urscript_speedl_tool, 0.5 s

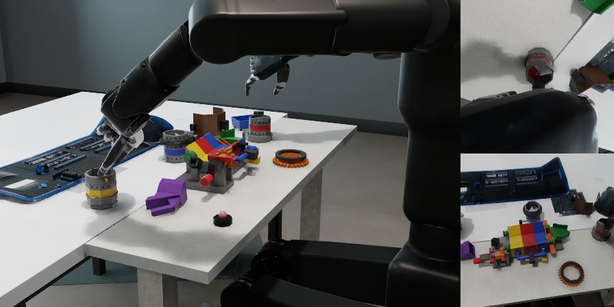R 87 329 1565, -4 94 33, -99 0 -11, 65, tips -34 76 169, -36 157 179, -33 94 115, -52 95 113, -70 99 108. L -242 386 1124, -49 86 13, 23 -2 97, 70, tips 3 78 166, 4 164 178, 14 99 111, 32 102 111, 50 107 111. Camera 466, 0 30 95, 100 0 0

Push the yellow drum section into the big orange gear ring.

speedl(in_tool([0.000, 0.000, 0.000, 0.00, 0.00, 0.00]), a=5) # right
rq_move(51) # right
set_thumb([0.000, 0.000, 0.000]) # right
set_index([0.000, 0.000, 0.000]) # right
set_middle([0.000, 0.000, 0.000]) # right
set_ring([0.000, 0.000, 0.000]) # right
set_little([0.000, 0.000, 0.000]) # right
speedl(in_tool([0.000, 0.004, 0.000, 0.00, 0.00, 0.00]), a=5) # left
rq_move(33) # left
set_thumb([0.000, 0.000, 0.000]) # left
set_index([0.000, 0.000, 0.000]) # left
set_middle([0.000, 0.000, 0.000]) # left
set_ring([0.000, 0.000, 0.000]) # left
set_little([0.000, 0.000, 0.000]) # left
